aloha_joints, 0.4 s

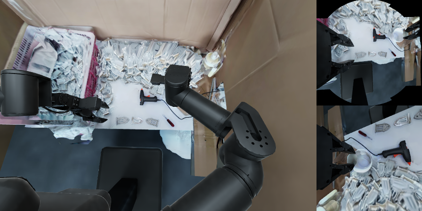R joints -72 -56 91 -102 5 59 72, 457 -339 87, -3 -16 -99, 99 -17 -1, 40. L joints -79 45 -89 -130 61 68 -14, 320 39 132, 1 -37 -93, -100 -2 -1, 57. Camera 200 -234 802, 26 1 -97, 6 -100 0
[-1.373, 0.790, -1.554, -2.271, 1.069, 1.194, -0.237, 0.52, -1.251, -0.974, 1.589, -1.786, 0.095, 1.038, 1.263, 0.37]

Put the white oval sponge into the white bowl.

[-1.373, 0.790, -1.554, -2.271, 1.069, 1.194, -0.237, 0.53, -1.242, -0.925, 1.587, -1.745, 0.092, 1.047, 1.251, 0.31]
